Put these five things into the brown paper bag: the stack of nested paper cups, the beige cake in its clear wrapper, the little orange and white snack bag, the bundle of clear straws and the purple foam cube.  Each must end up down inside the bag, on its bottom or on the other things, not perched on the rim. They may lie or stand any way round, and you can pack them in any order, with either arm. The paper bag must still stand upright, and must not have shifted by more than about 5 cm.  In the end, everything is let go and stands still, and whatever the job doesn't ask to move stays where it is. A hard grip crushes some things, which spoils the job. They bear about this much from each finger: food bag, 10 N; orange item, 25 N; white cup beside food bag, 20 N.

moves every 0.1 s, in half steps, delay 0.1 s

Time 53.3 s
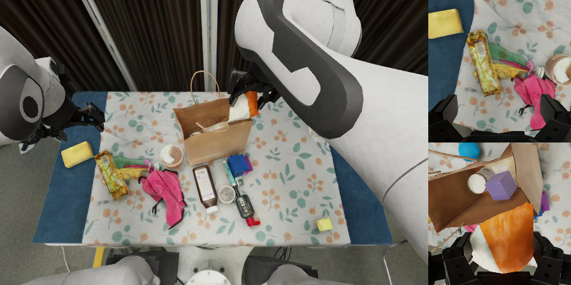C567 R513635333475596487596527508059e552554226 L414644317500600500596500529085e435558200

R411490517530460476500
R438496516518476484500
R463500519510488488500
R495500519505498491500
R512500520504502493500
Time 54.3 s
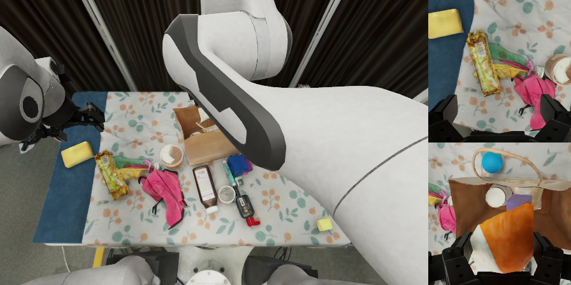C567 R497635336485599495594516530059e549555227 L414644317500600500596500529085e435558200

R514496501
R513496500
R508498496
R504498495
R502498494
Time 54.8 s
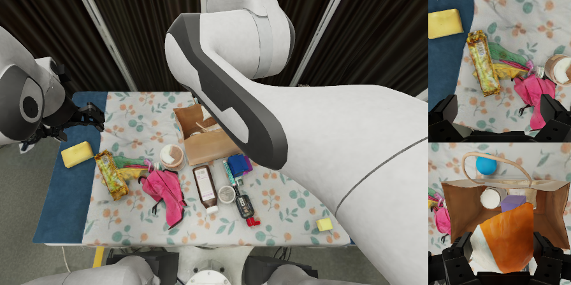C567 R499634337486599496595514528059e549555227 L414644317500600500596500529085e435558200

R502498494
R502498494
R502498494
R501498496
R501500496
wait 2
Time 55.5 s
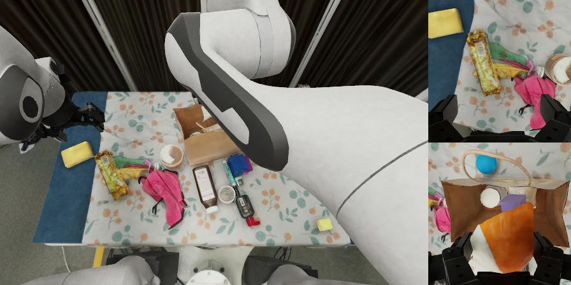C567 R499634336486599496595514528059e549555227 L414644316500600500596500529085e435558200

hold
R498514499
R496528499
R488558498499500504500
R482584503498498509500
R472604506500498513500
R465614508500498516500
R462616505499498514500
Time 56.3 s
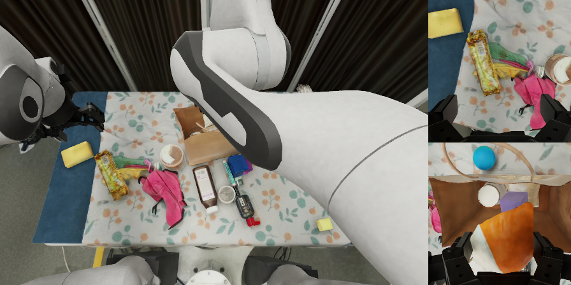C567 R498646335484599494595517527059e549555230 L414644316500600500596500529085e435558200

R461614504500498513500
R458612504501496511500
R458610504501496511500
R459608503501498511500
R459608503501498511500
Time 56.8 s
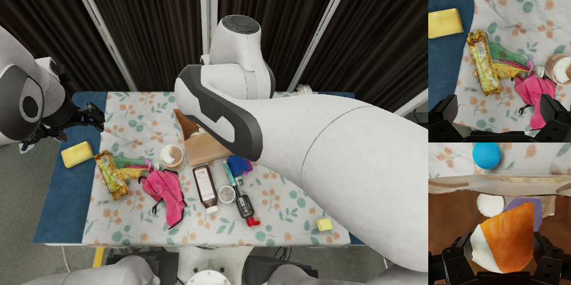C567 R494666334480598492594521527059e548556237 L414644316500600500596500529085e435558200

R463592504502498510500
R466578503502498510500
R471560504504498508500
R475550505504498508500
R478534505505498507500
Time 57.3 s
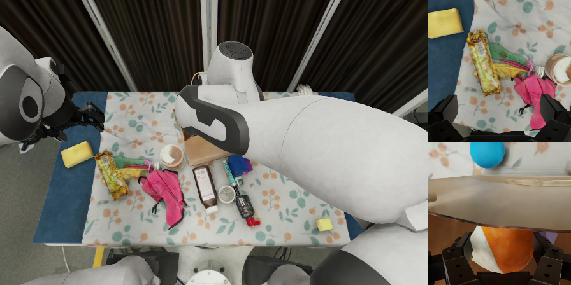C567 R491679333478597491593524527059e547559244 L414644316500600500596500529085e435558200

R481522505503498505500
R482514506503498505515
R482512506503498505515
R484512507503498505512
R484512507503498505500
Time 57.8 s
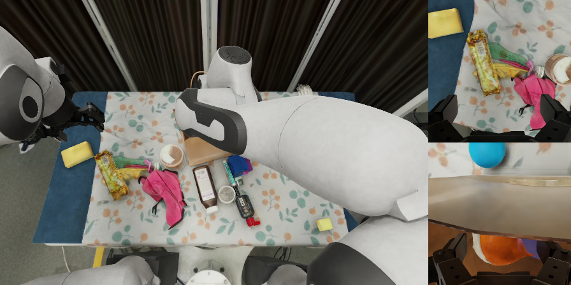C567 R490680333477597491593524527074e546559246 L414644316500600500596500529085e435558200

R485510506503498505500
R490510502
R496506502
hold
hold
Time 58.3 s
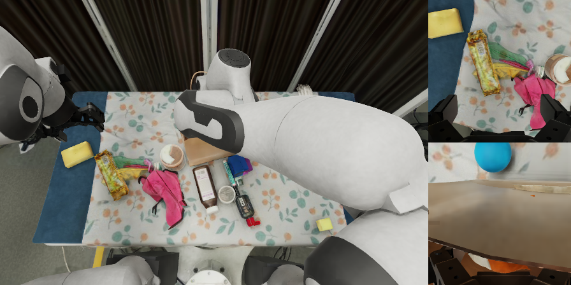C567 R488682334475597492592526528074e546560247 L414644316500600500596500529085e435558200

hold
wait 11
R504486501
R509474502
R516448503501500496500
R523426503499500492500
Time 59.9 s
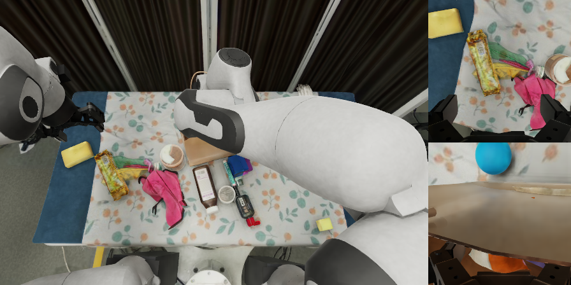C567 R489680335475597494592526528074e546559245 L414644316500600500596500529085e435558200

R530396504500500487500
R535374508501500483500
R539356509502502478500
R542346509502504476500
R546340507496516486510
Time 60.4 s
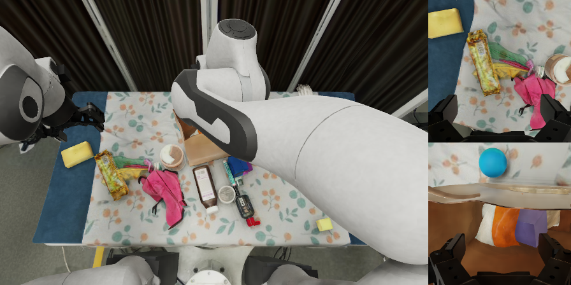C567 R493658336481598497593519530074e548556235 L414644316500600500596500529085e435558200

R550338508491528495510
R589382514481554510508
R621426520472574524500
R648478521466590532500
R658512522462596534500
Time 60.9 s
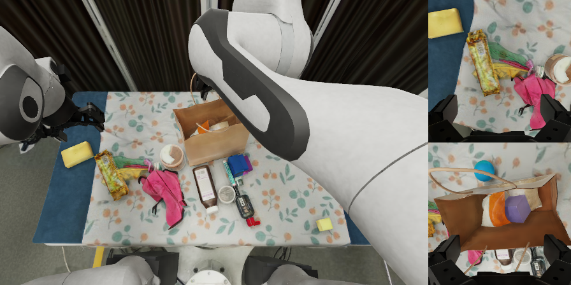C567 R509635340471596496596529497084e551554226 L414644316500600500596500529085e435558200

R651536515460598532500
R634546510462598531500
R616548507462598531500
R603548510462600531500
R600554517462602531500
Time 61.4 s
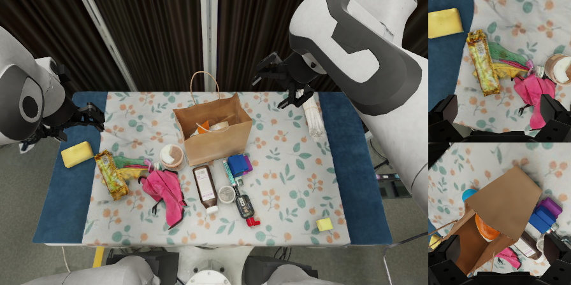C567 R537641343449586502566540436084e556554227 L414644316500600500596500529085e435558200

R600558520463602529500
R604566521463602529500
R607570521462602531500
R610574521462602531500
R612576522462602531500
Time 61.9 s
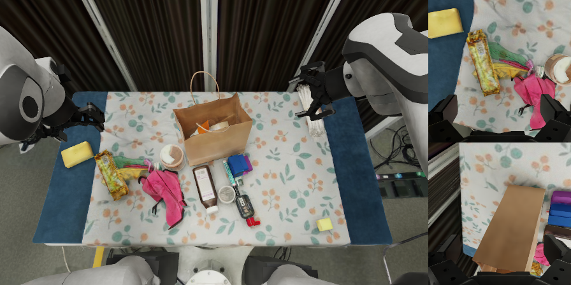C567 R558652347440577523503531405084e560555229 L414644316500600500596500529085e435558200

R610576523462602531500
R610576523462602531500
R610576523463602532500
R610578523465602533500
R606580522465602533500
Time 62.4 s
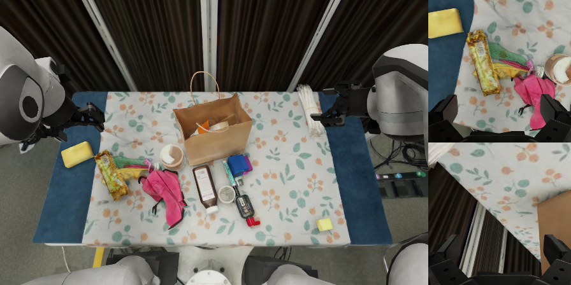C567 R580664350449572546438506422084e563556235 L414644316500600500596500529085e435558200

R603584523466602535500
R589596524468598533500
R577606522470596533500
R554618519476578527500
R536626519479558522500
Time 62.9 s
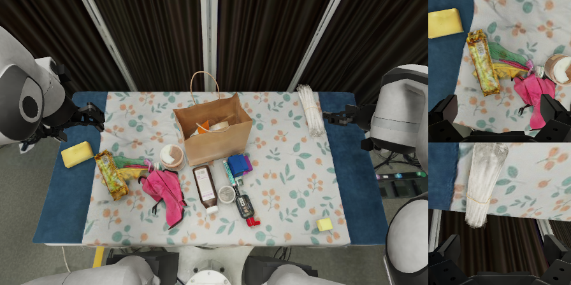C567 R598680352469573561405481475084e567559244 L414644316500600500596500529085e435558200

R516606521486534514500
R507584526491520508500
R504552529495508503500
R503528528
R501512527
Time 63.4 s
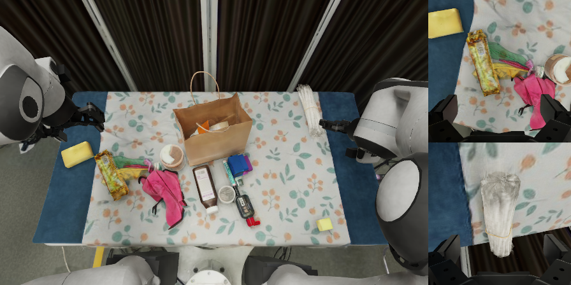C567 R600695351474575560404474491084e570563253 L414644316500600500596500529085e435558200

R502506525
R499506523
R499508520
R499510517
R500510513
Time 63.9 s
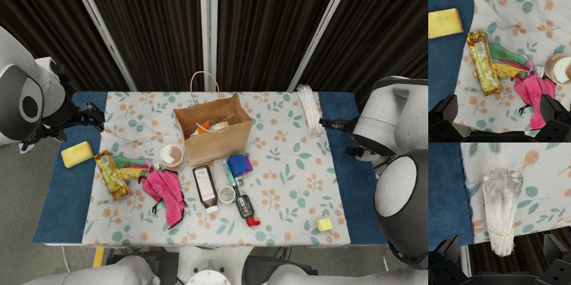C567 R600695353474575561404474490084e570564255 L414644316500600500596500529085e435558200

R501508508
R500502503
hold
R498496499
R498496499
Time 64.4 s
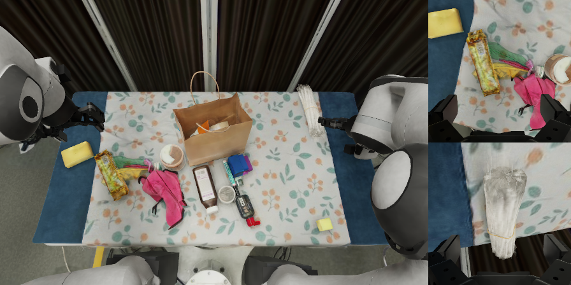C567 R600696354474575560404474490084e570565257 L414644316500600500596500529085e435558200

R498496499
R498496499
R498496499
R498496499
R498496499
R500496497
R500496497
R500496497
R500496497
R500498497
hold
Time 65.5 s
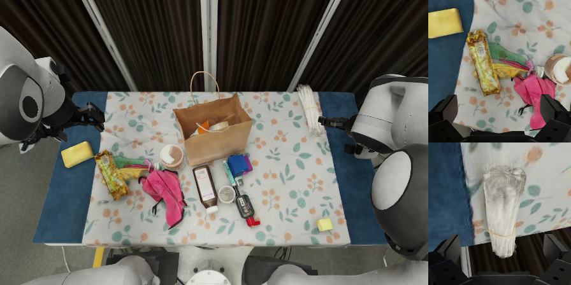C567 R600695355474575560404474491084e570565256 L414644316500600500596500529085e435558200

R498500496
R498500496
R495512496503502500482
R491522495506502499482
R484544494513502500486
R480566496520500501495
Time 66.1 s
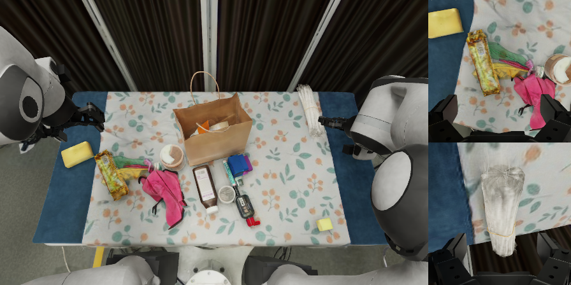C567 R599696354475573563404474493066e570565257 L414644316500600500596500529085e435558200

R480572499516498500500
R485572503513496500500
R491562508507496501500
R493554512507496501500
R494546516507496501500
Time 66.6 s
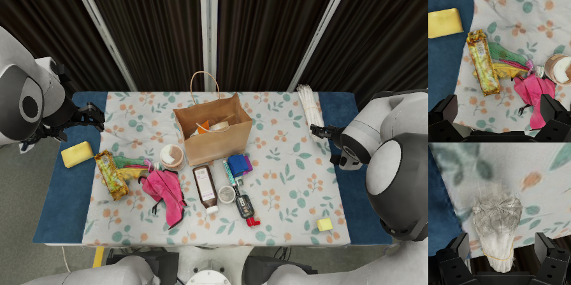C567 R595707351476570567404474493067e572568262 L414644316500600500596500529085e435558200

R496542520507496501500
R501532521506496499460
R503524521506496499460
R505516519506496499461
R505512519507496501470
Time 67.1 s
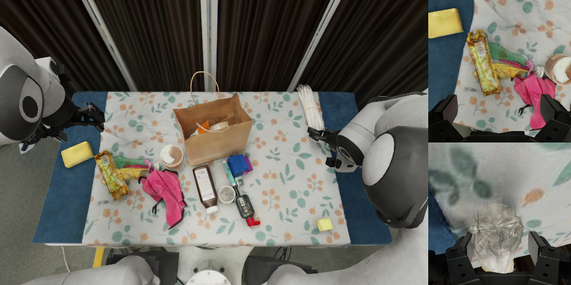C567 R594711352475570567404474492045e572570265 L414644316500600500596500529085e435558200

R505510519507496501480
R504510517506496499485
R506510515506498499485
R508510509503498500485
R505510504
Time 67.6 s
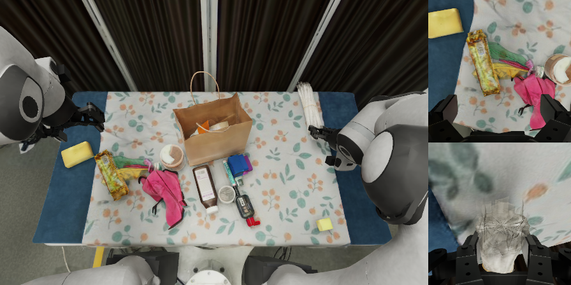C567 R594711354474568568404474490040e573571266 L414644316500600500596500529085e435558200

R503510500
R503510497
R501510496
R501510496
R501510496
R501510496
R501510496
R501510496
R501510496
R501510496
R501510496
R501496496
R501484496
R499460494
R501436493
R498404493498498499490
R496376492500496497490
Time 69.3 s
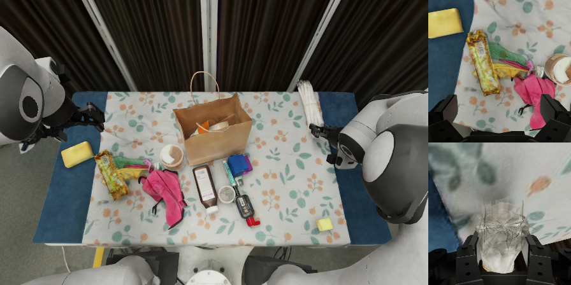C567 R595708356473568569404474489039e572570263 L414644316500600500596500529085e435558200

R481346485503478490490
R468324476504460483490
R455326470508442475490
R443334469512432473490
R434350464513426472490
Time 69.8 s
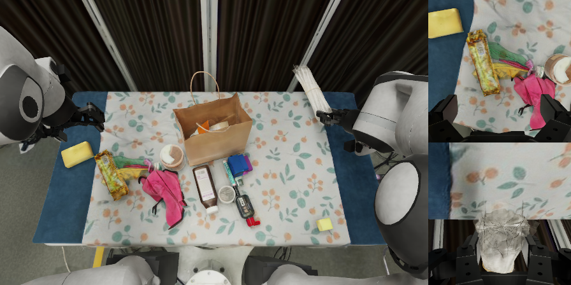C567 R592682358463568563409487461039e568561250 L414644316500600500596500529085e435558200

R432364462514426470490
R434374461515424469490
R437376463520424467490
R439374470522422464490
R441374474525424461490
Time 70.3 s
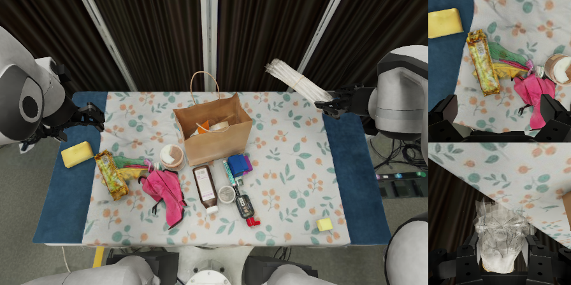C567 R580660355449571549439510421039e563556236 L414644316500600500596500529085e435558200

R440374479526424459490
R438376480527424460490
R438378480529424459490
R441378480530424457490
R443380479531426456490
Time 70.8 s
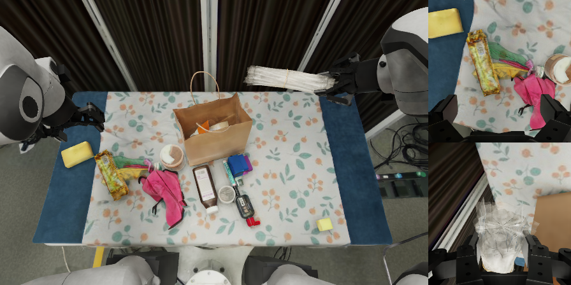C567 R569639354446576536489536407039e560554227 L414644316500600500596500529085e435558200

R444380480531428456490
R443384479533430454490
R443388479534430453490
R438396478535430451490
R437402476535432451490
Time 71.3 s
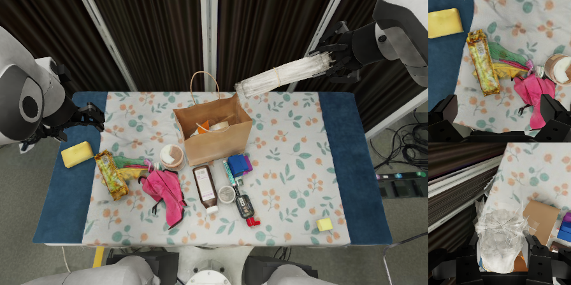C567 R558619354453583529542551425039e557554220 L414644316500600500596500529085e435558200

R432410475536434450490
R431416474536434450490
R428426474539436447490
R426432473542438446490
R424440476545440446490
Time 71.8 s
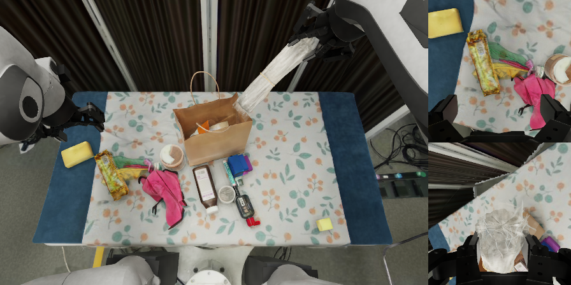C567 R544606352465589530583544465039e554554213 L414644316500600500596500529085e435558200

R421448476546442444490
R415460474549444444490
R413470470550444443490
R401480465550448445490
R394486462550452445490
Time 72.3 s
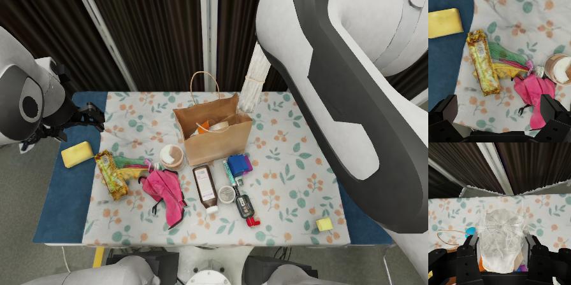C567 R525599351480588543598517511039e551555205 L414644316500600500596500529085e435558200

R390496461541464456490
R391502459534472465490
R419502467525484479490
R445498475519494487490
R477490484515502494490
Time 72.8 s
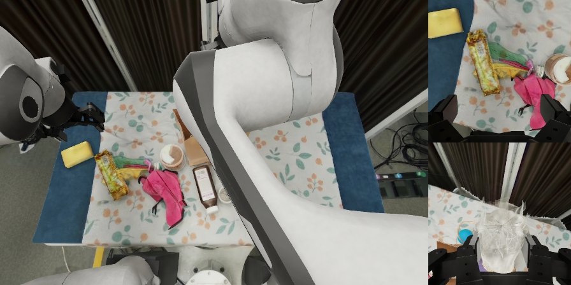C567 R504602346486584553594495533039e549556200 L414644316500600500596500529085e435558200

R496486489513504497490
R505484491511506499490
R506484489511506499490
R506484489511506499490
R506484489511506499490
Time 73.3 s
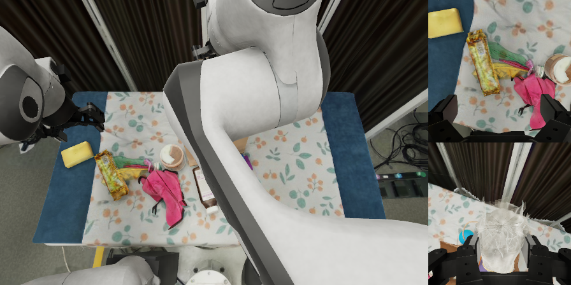C567 R503602346487583555594493533039e549556199 L414644316500600500596500529085e435558200

R506488487508506499490
R503492487506504499490
R502496491
R501498496
hold
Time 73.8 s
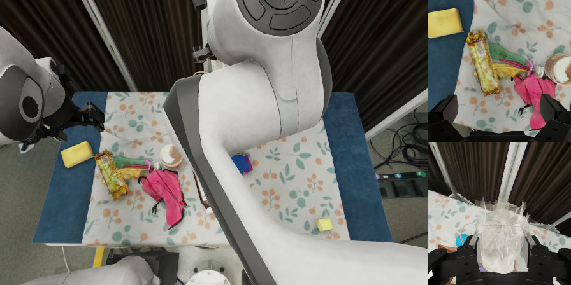C567 R503600344489581558595491530039e549557196 L414644316500600500596500529085e435558200

R502502504
R501502506
R499502504
R496500505
R496502505
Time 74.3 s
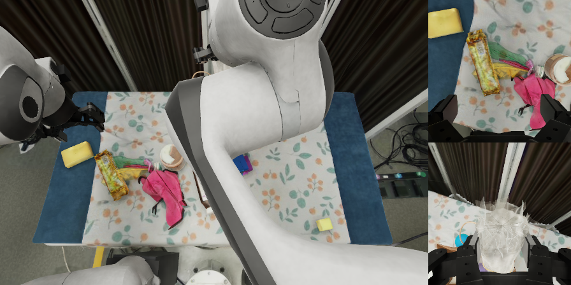C567 R504600344489581558595492530039e549557196 L414644316500600500596500529085e435558200

R496502505
R496500505
R499500504
R497498503
R497496503
R499496502
R499496502
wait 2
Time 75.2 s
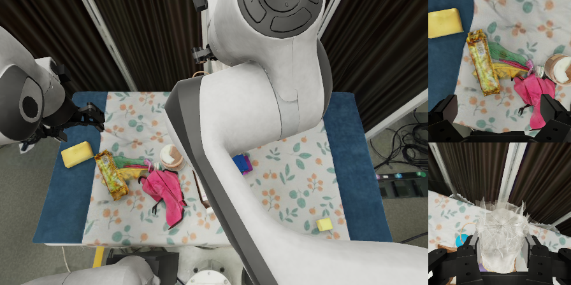C567 R503600344489581558595492530039e549557197 L414644316500600500596500529085e435558200

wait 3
R501512498
R503526497
R502554494500500497490
R504580493501498496490
R503600490504498495490
R503610487504500495490
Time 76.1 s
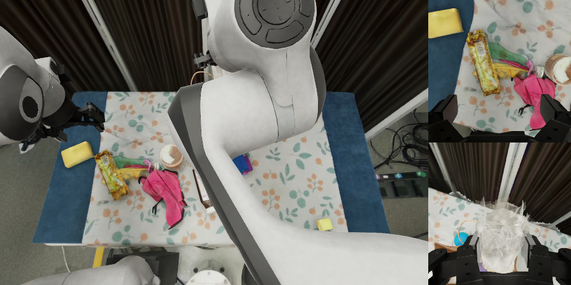C567 R503608345489581557595491531039e549557198 L414644316500600500596500529085e435558200

R503612487
R505610488503502497490
R506606489501502496490
R509606492
R511606496498504496490
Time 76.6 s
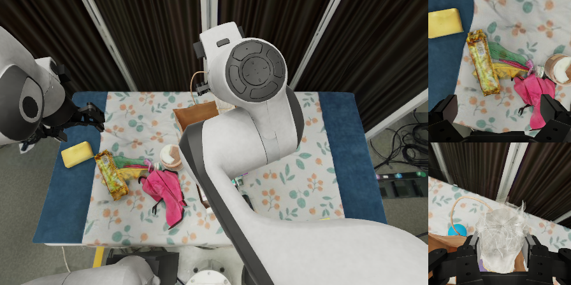C567 R503628344490582557594488533039e548556202 L414644316500600500596500529085e435558200

R511606499498504496490
R512606502498504496490
R512606502498504496490
R512604502498504496490
R512602502497504497490
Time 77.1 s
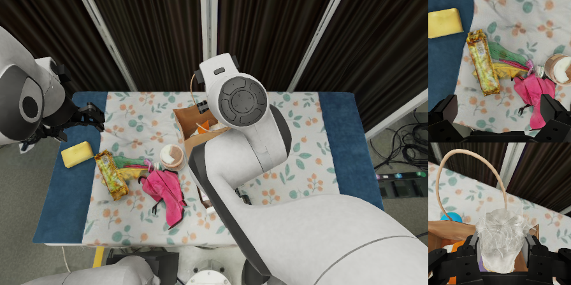C567 R503647343493583555593485533039e546555210 L414644316500600500596500529085e435558200

R512586502
R510572500
R510556500500504500490
R508546499
R507534498
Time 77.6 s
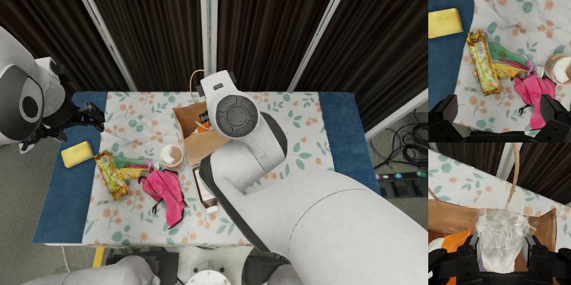C567 R504659344495584554593484533039e543555218 L414644316500600500596500529085e435558200

R505526497
R505518497500504503521
R504512495500504503521
R505510494500504503521
R507510495500504503512
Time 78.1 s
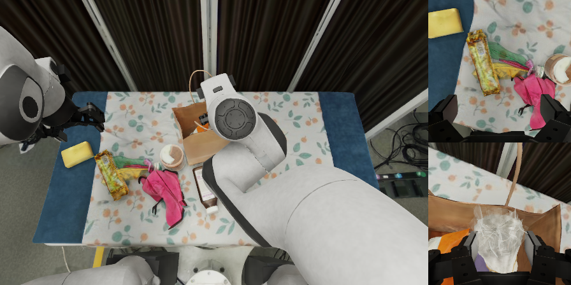C567 R503661344495584554593484533056e543555220 L414644316500600500596500529085e435558200

R509510495
R510508498
R507504498
hold
hold
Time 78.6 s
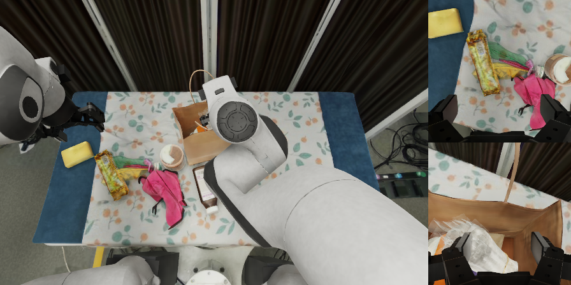C567 R504662344495584554594485532060e543555220 L414644316500600500596500529085e435558200

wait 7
R501486498
R501472498
R501442498
R500414497
R491384482487498494525
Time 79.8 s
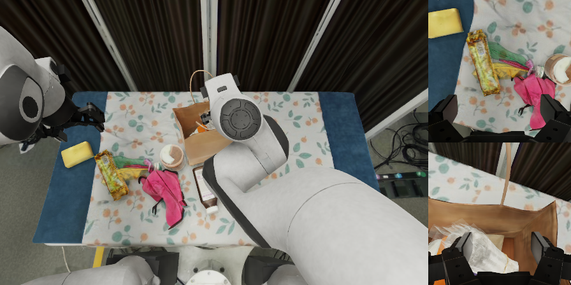C567 R505658344494584554594487530060e544555217 L414644316500600500596500529085e435558200

R481366466472500493525
R470362452450500495522
R469392456456500497513
R467398455442500499500
R474434468454498499500
